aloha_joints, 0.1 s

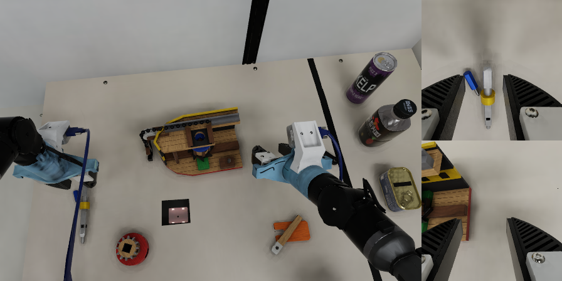R joints 11 76 -33 31 8 -17, 338 -198 95, 67 20 -71, 7 -98 -21, 49. L joints -7 104 -72 -2 67 -2, 324 246 52, -5 -4 -100, -5 -100 4, 41. Camera 121 -39 710, 38 -4 -92, -11 -99 0
[-0.122, 1.812, -1.260, -0.036, 1.161, -0.033, 0.43, 0.191, 1.333, -0.571, 0.534, 0.133, -0.290, 0.51]

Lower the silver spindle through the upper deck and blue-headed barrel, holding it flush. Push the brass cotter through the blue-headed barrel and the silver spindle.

[-0.124, 1.815, -1.267, -0.040, 1.170, -0.031, 0.42, 0.048, 1.411, -0.715, 0.434, 0.376, -0.242, 0.51]
